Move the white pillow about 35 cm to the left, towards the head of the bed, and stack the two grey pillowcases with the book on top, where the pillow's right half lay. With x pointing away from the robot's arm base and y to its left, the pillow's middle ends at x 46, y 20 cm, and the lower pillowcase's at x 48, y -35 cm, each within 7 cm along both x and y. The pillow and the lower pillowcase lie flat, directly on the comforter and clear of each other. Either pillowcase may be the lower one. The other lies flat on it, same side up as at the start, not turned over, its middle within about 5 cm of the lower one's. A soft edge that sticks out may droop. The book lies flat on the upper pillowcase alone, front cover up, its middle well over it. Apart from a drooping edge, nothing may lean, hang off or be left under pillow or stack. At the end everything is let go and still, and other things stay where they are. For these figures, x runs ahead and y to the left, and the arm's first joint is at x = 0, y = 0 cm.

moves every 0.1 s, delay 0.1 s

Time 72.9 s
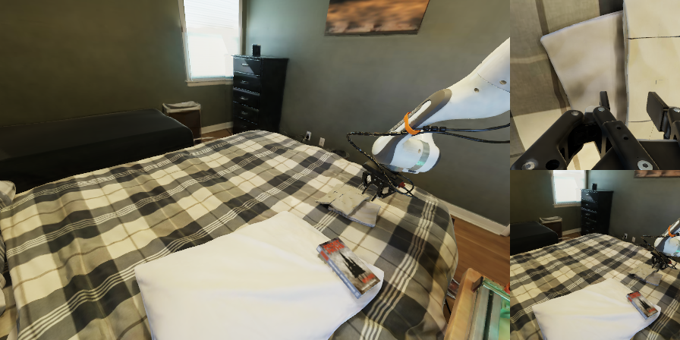C531 R631635426489599513443484580038e636488339

R488534511501497499500
R493534509502497499500
R496533508
R499528507
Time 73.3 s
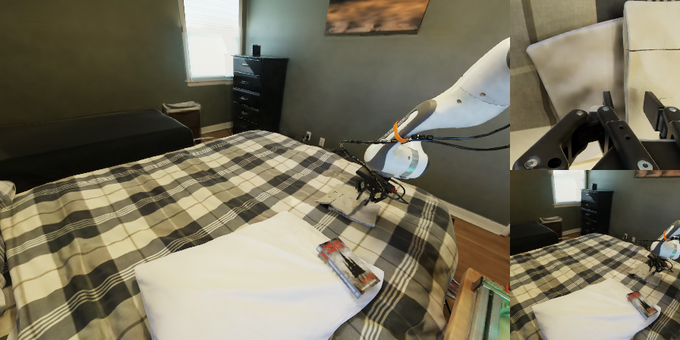C531 R628644427490599511441485579036e635494344

R500524507
R500519507
R500518506
R500516504
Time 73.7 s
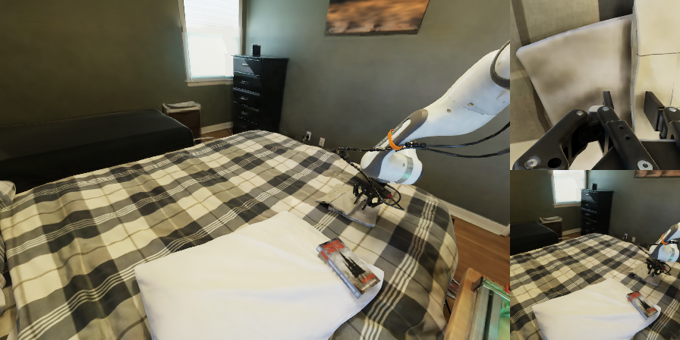C531 R628649427490599511441485579036e635498347

R500516503
R500514503502499500463
R500512502502499501463
R501512502502499501466
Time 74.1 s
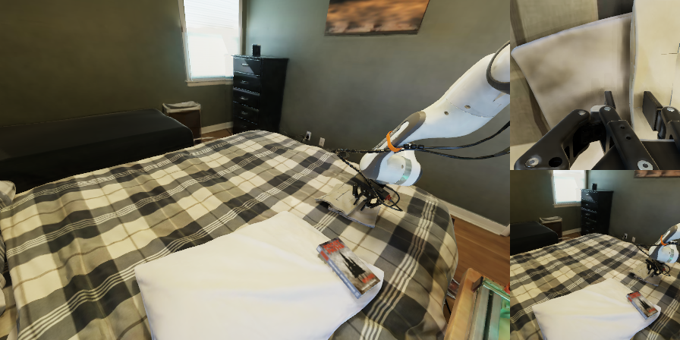C531 R628650428490599512441484579028e634499347

R503512498501499500477
R505513495500499500487
R505512495500499500490
R505512496500499500490
